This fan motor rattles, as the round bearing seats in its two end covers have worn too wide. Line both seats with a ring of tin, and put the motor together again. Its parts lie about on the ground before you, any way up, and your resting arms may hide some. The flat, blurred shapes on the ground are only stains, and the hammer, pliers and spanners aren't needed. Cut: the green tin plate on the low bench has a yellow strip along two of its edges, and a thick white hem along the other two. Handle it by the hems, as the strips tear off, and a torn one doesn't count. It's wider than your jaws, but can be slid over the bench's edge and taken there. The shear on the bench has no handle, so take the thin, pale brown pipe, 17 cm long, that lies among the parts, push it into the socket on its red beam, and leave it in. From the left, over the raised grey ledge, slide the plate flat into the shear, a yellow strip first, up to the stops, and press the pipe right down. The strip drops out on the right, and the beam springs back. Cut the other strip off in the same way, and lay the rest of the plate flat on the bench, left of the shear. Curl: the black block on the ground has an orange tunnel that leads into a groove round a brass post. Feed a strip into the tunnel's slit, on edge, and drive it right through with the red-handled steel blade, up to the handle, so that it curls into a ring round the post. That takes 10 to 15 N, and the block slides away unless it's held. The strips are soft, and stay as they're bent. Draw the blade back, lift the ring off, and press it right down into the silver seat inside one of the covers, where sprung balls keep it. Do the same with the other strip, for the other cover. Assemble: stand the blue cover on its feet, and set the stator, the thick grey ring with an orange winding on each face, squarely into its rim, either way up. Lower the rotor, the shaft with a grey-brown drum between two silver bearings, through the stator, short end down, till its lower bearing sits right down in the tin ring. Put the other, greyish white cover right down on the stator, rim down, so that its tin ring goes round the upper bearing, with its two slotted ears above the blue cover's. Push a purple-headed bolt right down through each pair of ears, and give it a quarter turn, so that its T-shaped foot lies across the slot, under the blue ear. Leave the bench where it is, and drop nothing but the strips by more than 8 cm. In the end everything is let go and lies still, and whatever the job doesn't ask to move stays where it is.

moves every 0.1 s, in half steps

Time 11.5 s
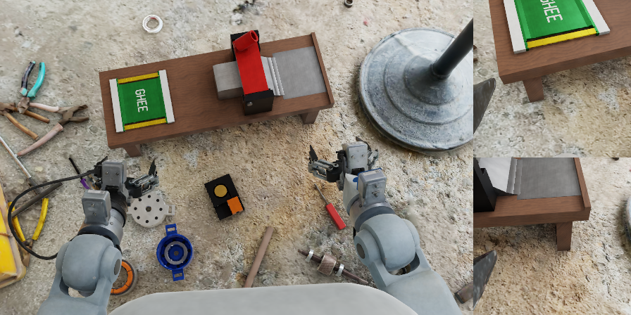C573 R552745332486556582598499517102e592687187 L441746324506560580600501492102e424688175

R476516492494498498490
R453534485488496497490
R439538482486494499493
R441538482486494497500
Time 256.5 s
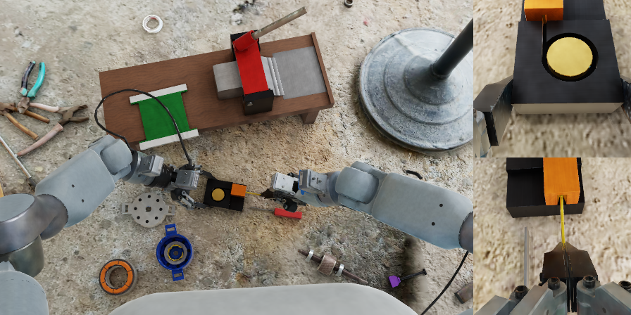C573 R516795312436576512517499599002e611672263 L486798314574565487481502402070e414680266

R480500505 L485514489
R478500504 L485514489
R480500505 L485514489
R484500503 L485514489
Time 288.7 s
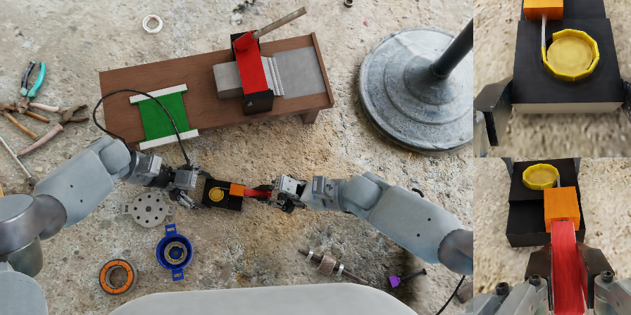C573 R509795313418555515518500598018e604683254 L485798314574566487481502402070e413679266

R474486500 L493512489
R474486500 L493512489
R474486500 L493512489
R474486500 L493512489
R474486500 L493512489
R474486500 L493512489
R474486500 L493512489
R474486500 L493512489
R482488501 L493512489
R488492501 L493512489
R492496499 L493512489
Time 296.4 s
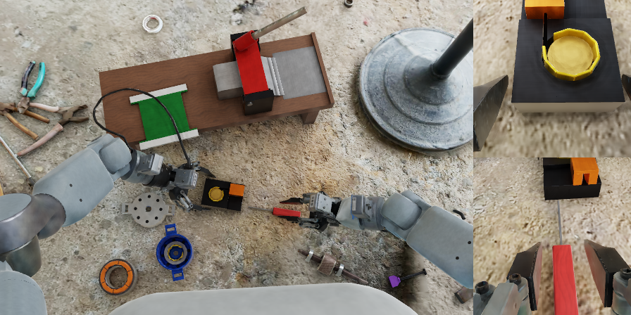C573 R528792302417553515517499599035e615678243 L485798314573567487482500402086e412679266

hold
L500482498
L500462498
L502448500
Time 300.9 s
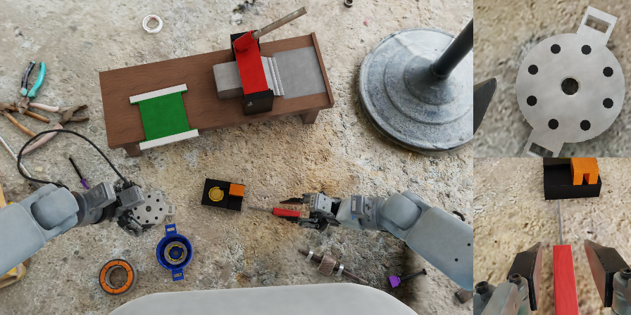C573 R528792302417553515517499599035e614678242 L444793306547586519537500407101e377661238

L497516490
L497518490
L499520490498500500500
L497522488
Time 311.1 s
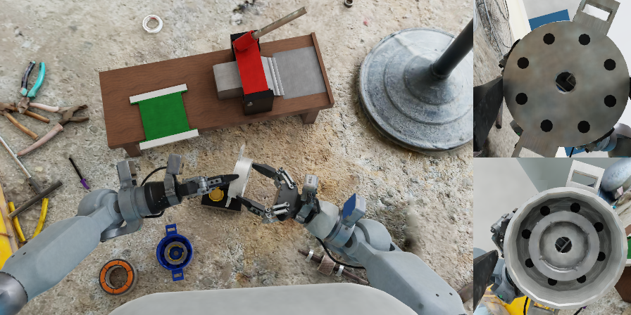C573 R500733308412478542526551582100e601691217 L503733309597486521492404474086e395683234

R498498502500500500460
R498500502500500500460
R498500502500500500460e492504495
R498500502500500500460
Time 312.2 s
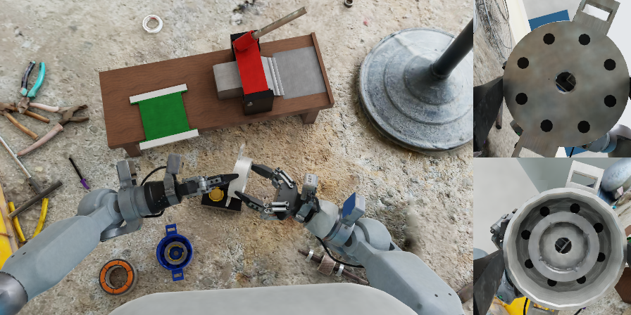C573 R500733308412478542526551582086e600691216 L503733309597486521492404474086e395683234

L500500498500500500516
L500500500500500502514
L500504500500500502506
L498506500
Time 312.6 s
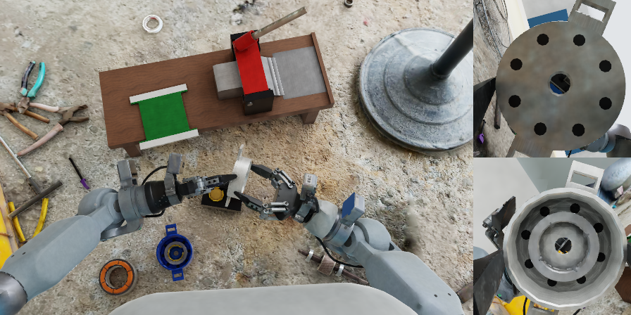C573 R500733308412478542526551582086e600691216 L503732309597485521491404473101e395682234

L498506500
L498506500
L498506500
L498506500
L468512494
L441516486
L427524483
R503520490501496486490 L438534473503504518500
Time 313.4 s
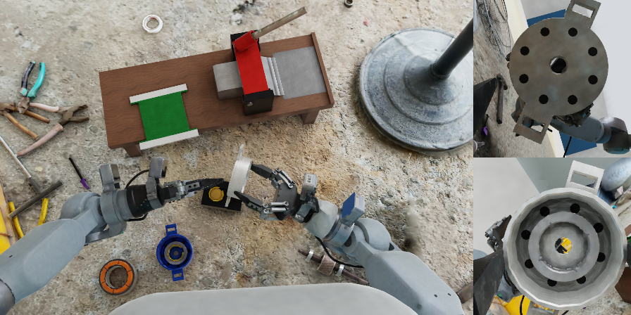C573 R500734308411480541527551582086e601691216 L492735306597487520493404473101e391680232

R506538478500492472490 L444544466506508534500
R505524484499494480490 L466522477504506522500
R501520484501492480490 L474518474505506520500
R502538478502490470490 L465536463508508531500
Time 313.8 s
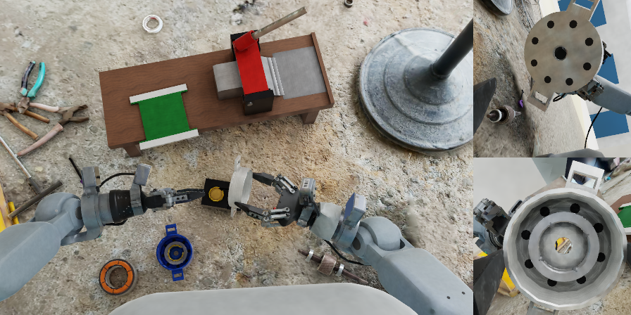C573 R501742304407497536531545584086e607687217 L483741301598507516511406469101e384672230

R505522486501494482490 L470524474505506520500
R501520484499494482490 L474522472505506520500
R502538476500490470490 L463536463506510532500
R503520484501492480490 L470522476505506520500
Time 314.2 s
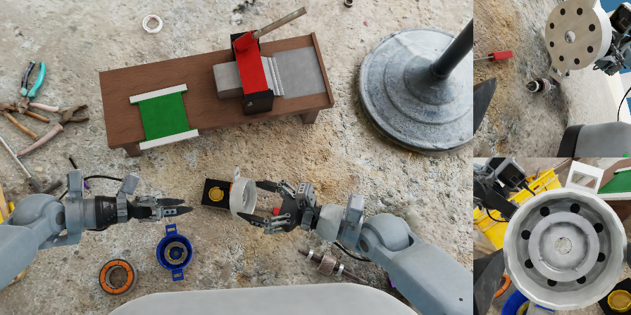C573 R502749300406513531534539585086e612682217 L476747296596524512527411464101e377664227

R501518486501492482490 L476520474505506518500
R503536482502490470490 L463536463506508531500
R503520488501494480490 L470524474502506522500
R499516488501494482490 L476520472505506520500
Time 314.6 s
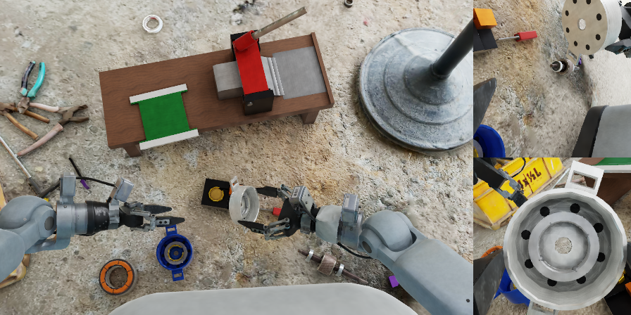C573 R503755297408528526535534587086e616679219 L469752292591539510540418460101e373658225

R503536480502490472490 L463536463508510531500
R503520488501494482490 L472522472505506520500
R499518488501494480490 L476520472503506520500
R503536480502490470490 L461536463506508531500
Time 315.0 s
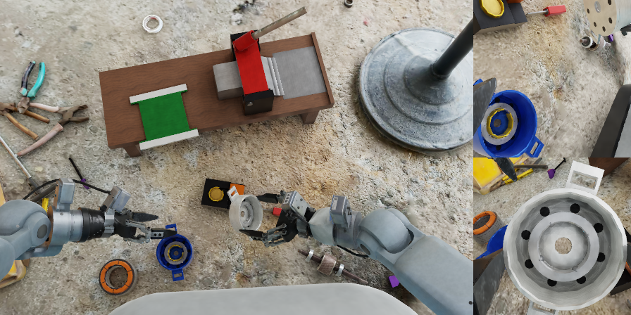C573 R505762293413545521536527589086e618677220 L461759287582556508553429454101e370652223

R499518488501492482490 L472524472503506520500
R499518490501494482490 L478522470503506520500
R505536484502492470490 L458536465506508531500
R501520486501494482490 L474520470503506520500
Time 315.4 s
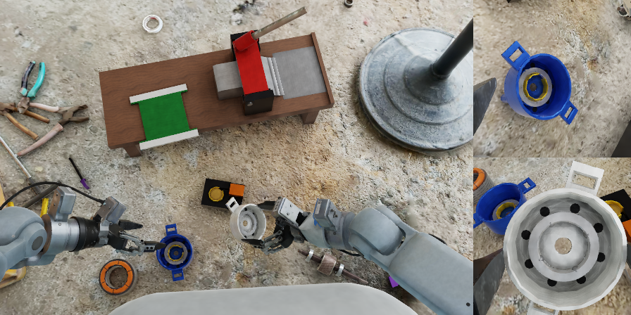C573 R506768289421559517535521591086e619677222 L454764282571570507562441449101e368646222

R499516488501492482490 L476522468503506520500
R507536482502490470490 L460534465508508531500
R499518490503494482490 L472524468503506520500
R495518488501492482490 L478522466503506518500
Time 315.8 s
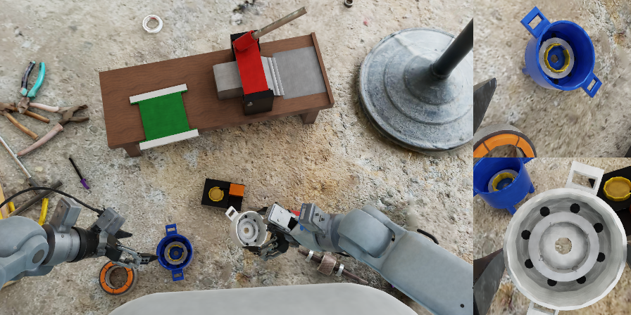C573 R508774286431571513533515593086e618677224 L447769277559580507569454444101e367643220

R503536484502490470490 L456534465506508531500
R495518492501494482490 L474522468501506520500
R495518488501494482490 L478522470503506520500
R507536484502490470490 L456536467508508533500
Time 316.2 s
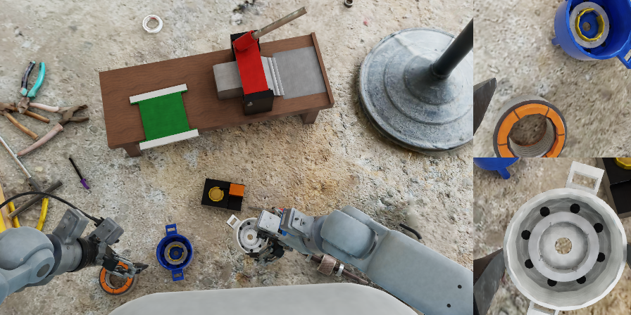C573 R509781283445583510530508595086e615680228 L439775273542590509574471439101e366641219

R495520486501492482490 L476522466503506520500
R495520490501492482490 L478522466501506518500
R507536486502490470490 L456534467506508531500
R497522490501494482490 L476524466503506520500
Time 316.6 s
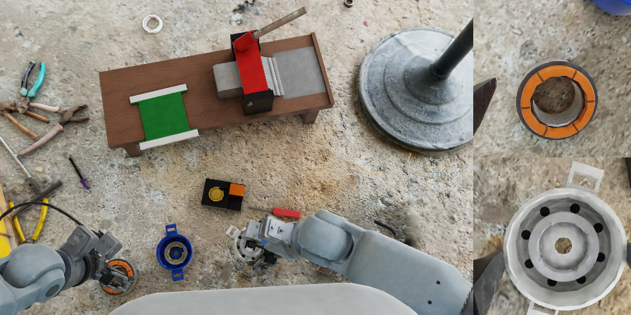C573 R509786279458590507526504597086e611681237 L432780267526596510575487435101e366642218

R501520490501494482490 L486518469501506514500
R512528495504490474490 L470524476504506522500
R523532494504486470490e452434691 L474526468503506520500
R526524502506488478490e460458615 L490516475501504510500
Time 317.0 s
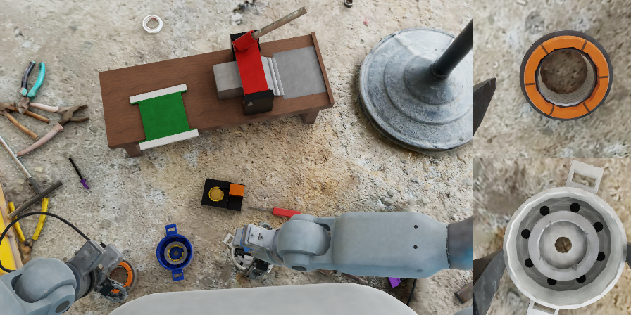C573 R509791276470595505522502597086e607672267 L427784263514598513574498433101e367644218

R515520509505492490490 L495506488
R506522504 L500502494
R500522502 L500500496
R500518502e480490533 L500500496
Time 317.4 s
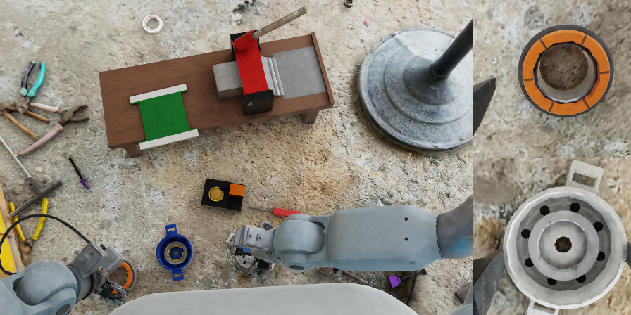C573 R510795276472596505521501598086e604671272 L427785263513598513574499432101e367644217

R502514498e477484538 L500502496
R505512508 L500502496
R503512508 L498502496
R500510504e480492523 L498502496e499496514
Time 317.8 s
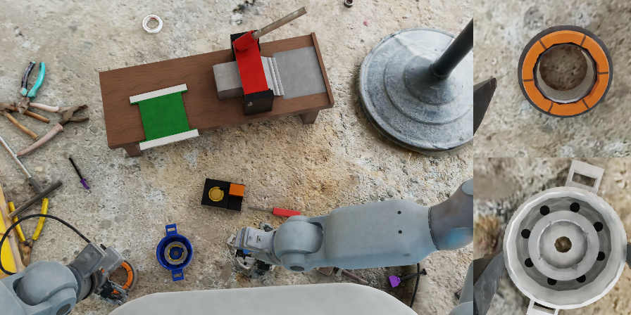C573 R511797276472596505521501598086e601669277 L427785262513598513574499432101e367644218

R498510502e478488530 L498502496e499496514
R503506508
R503504510
R503504508
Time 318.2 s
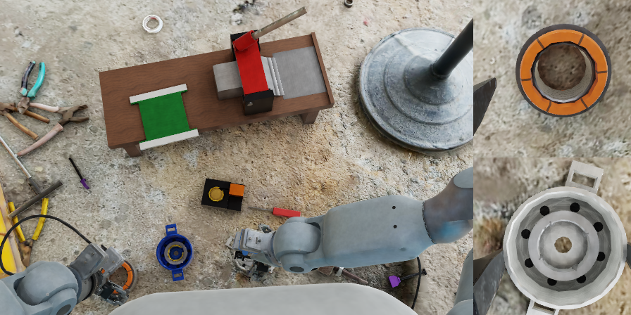C573 R510798275472596505520501598086e599668280 L427785262513598512573499432101e367644219

R503504508
R505504508
R505504508
R503504508
R503504508
R505502508
R505500508
R503500508502500498516
R503500508502500498516e491492515
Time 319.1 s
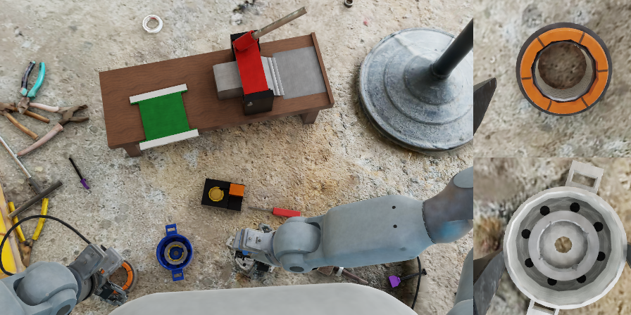C573 R510798276473596505520501598091e599668280 L427785262513598512573499432101e367643219

R502500506502500498514e491492513
R502500506502500498505
hold
hold
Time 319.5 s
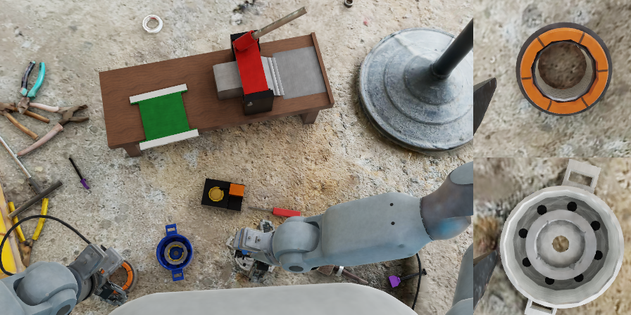C573 R511798276473596506521500598100e598667282 L427785262513598512573499432101e367643219

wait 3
R500482500
R500464500
R498456504e504464526
R495456508e498460534
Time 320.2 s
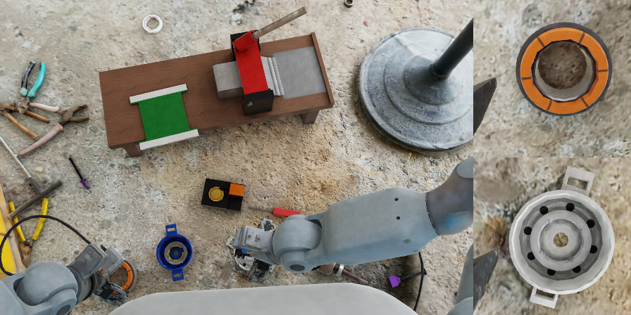C573 R511792276474596506521500598100e598663285 L427785262513598512573499432101e367643219

R486466523502486500500
R477476534502476500500
R472486558504470498500e437448568
R471494568502468496500e418440574
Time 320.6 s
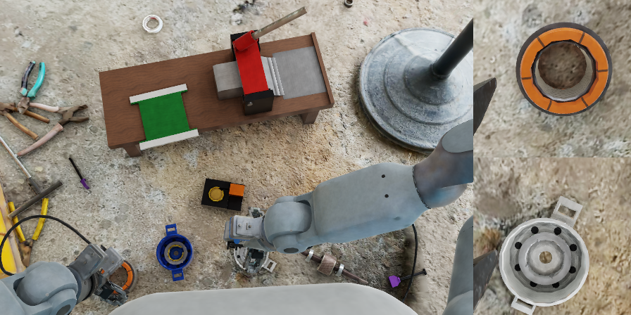C573 R505787283473596501504500600100e590655294 L427785262513598512573499432101e367643219

R472494578504466494500
R474496578504466494500
R471496574504466496500
R470496576504466496500
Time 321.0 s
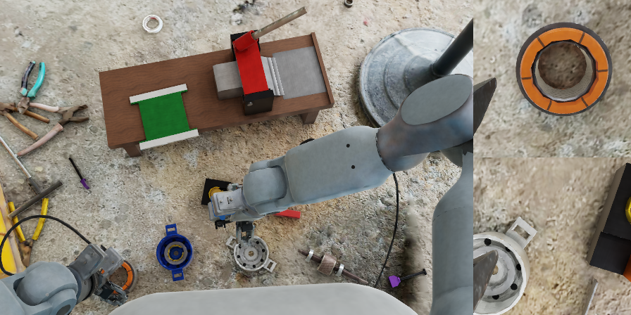C573 R497786296476597495477500597100e575646304 L427785262513598512573499432101e367643219

R486498551504482496500e452474521
R487498547504484498460
R485498539500478498460
R480494551502480498460
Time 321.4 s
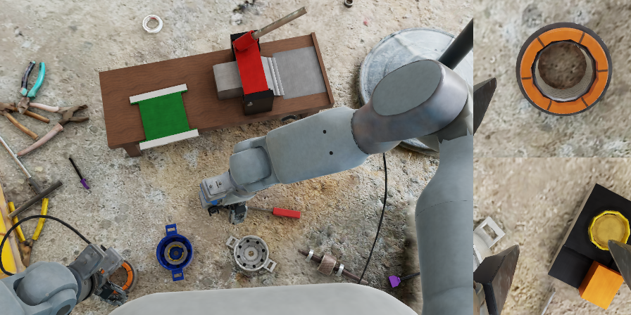C573 R493785304478597492463499593065e565642307 L427785262513598512573499432101e367643219

R493498536502490498478
R496500526502492498490e500510496
R492500522502488498500e500514496
R486498521500492500500
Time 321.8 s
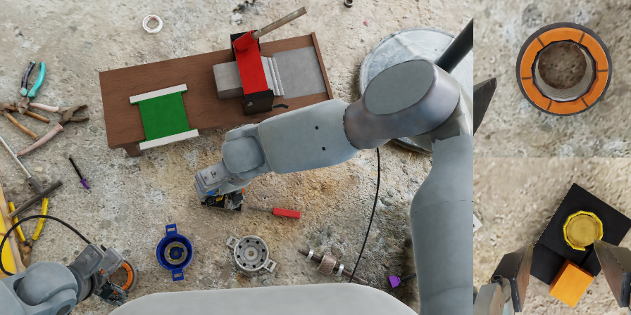C573 R492785309480598492456499590050e563642307 L427785262513598512573499432101e367643219

R489498517500492500500
R493500518500494498500
R497500518502494498500e504514494
R495498518502492500500e511518493
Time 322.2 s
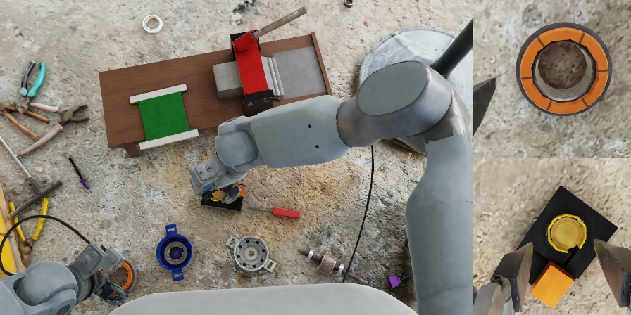C573 R490785313481598491451498587050e561643307 L427785262513598512573499432101e367643219

R493498512498496500500
R495500510
R498500506
Re510508497
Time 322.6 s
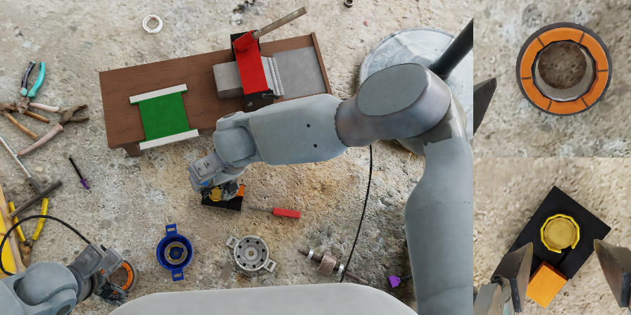C573 R489785314481598491449499586050e561644307 L427785262513598512573499432101e367643219

Re510508497
hold
hold
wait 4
R500512500
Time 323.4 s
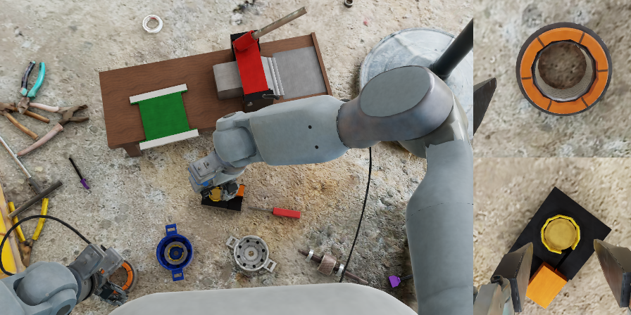C573 R489785314481598490450499586050e562646306 L427785262513598512573499432101e367643219

R498522498500498502500
R496524496
R498514498e511526489
R498510500e513528487
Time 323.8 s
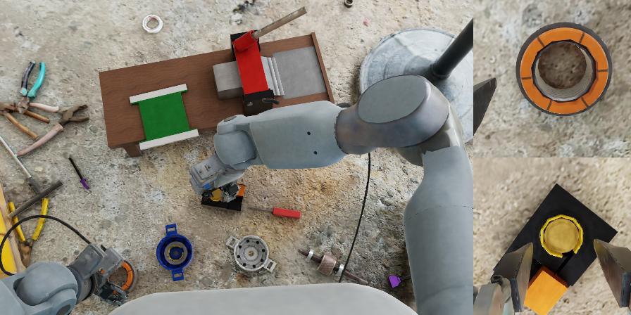C573 R489789314481598490448498586050e562650305 L427785262513598512573499432101e367643219

R494512498
R496514498
R496514498
R494514498498498502500e505526488
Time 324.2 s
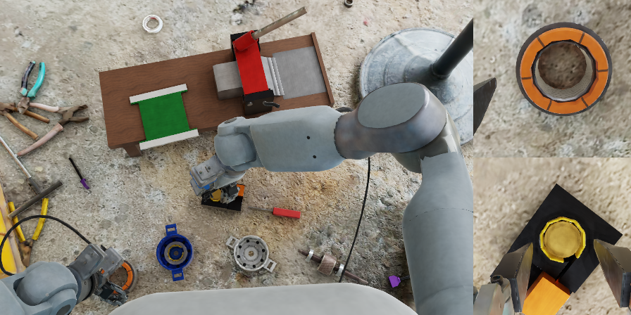C573 R489791314481598490448499586050e562653303 L427785262513598512573499432101e367643219

R496508498e511524487
R496502498
hold
R498500500500500500477
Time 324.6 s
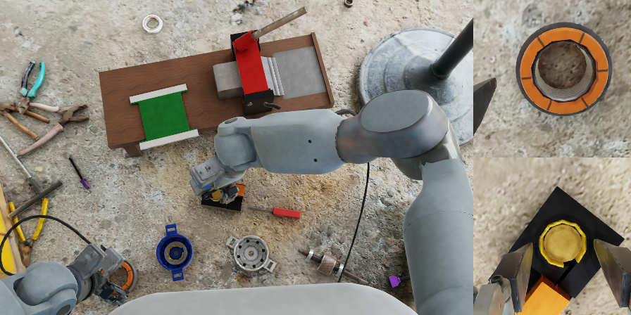C573 R488792313480597489448499586046e563656302 L427785262513598512573499432101e367643219

R500500500500500500477
R500500500500500500484
R498500500500500500492
R498500500500500500492
R500500500500500500491
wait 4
R498490500
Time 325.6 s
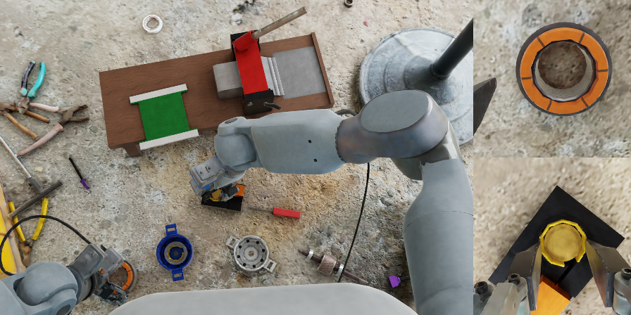C573 R488792313480597489448499586035e564655302 L427785262513598512573499432101e367643219

R498482500
R505458486500496500490
R514438475500492500490e548468507
R521444459500484502490e554472504
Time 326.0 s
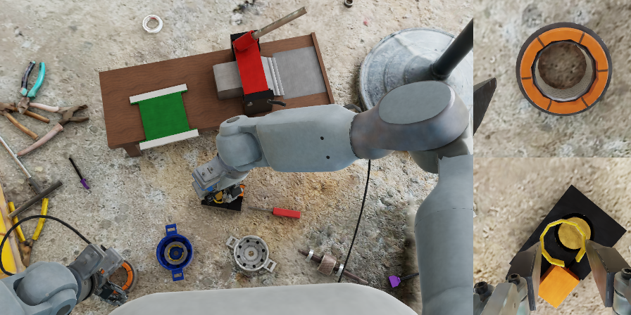C573 R491784310482598489445499583035e569651303 L427785262513598512573499432101e367643219

R522458445500482504490
R526468442498482502490
R530482442500482500490
R534494440500482500490
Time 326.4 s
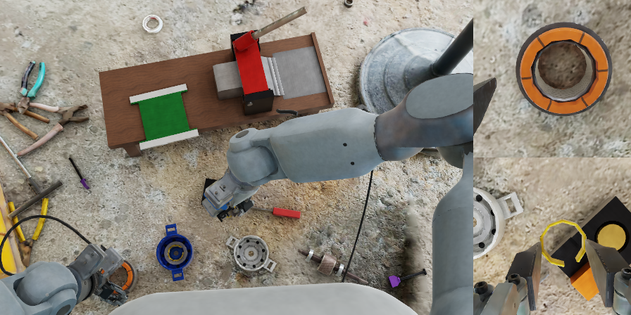C573 R497779299482597487435499576035e577647303 L427785262513598512573499432101e367643219

R537498433498482500490
R537502436500482500490
R535506438500482500490e525504490
R532508440498484500490e523506490
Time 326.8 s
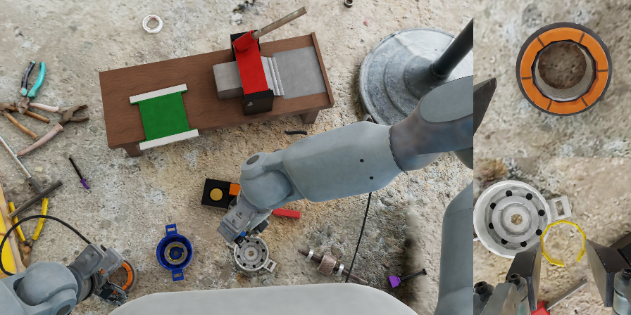C573 R504780288484598485426499567035e581646302 L427785262513598512573499432101e367643219

R519504459498492500490
R512512471498492500490
R512520477500490502490
R514524477500492500490
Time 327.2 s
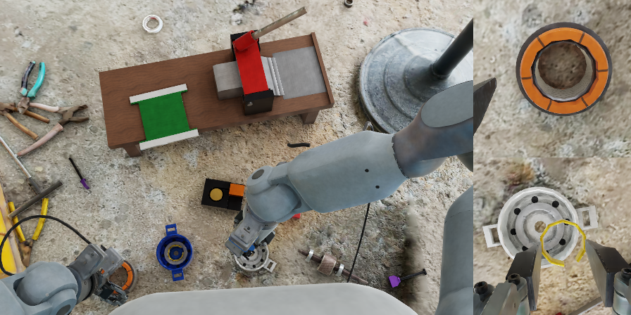C573 R507783282485597483422499562035e582647301 L427785262513598512573499432101e367643219

R511518481500494500490
R507514484
R507512486498496500490
R507510488498496500490
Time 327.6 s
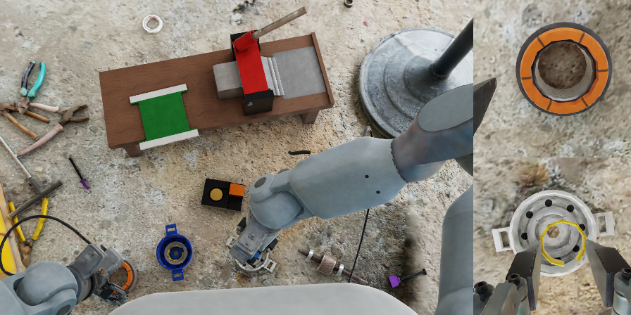C573 R509785279486597483420499560035e582649301 L427785262513598512573499432101e367643219

R507510492500496500490
R505510488500496500490
R505510488500496500490
R500506494
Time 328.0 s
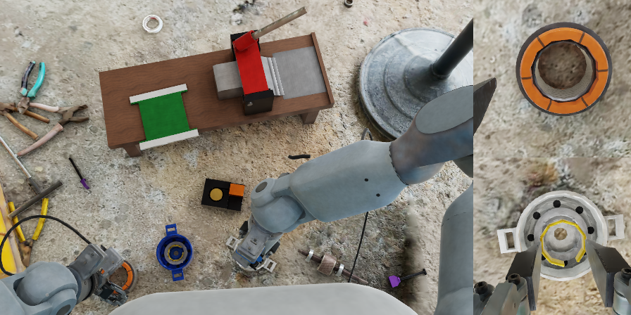C573 R510787277486597482419499558035e582650301 L427785262513598512573499432101e367643219

hold
hold
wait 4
R500510498
R500520498
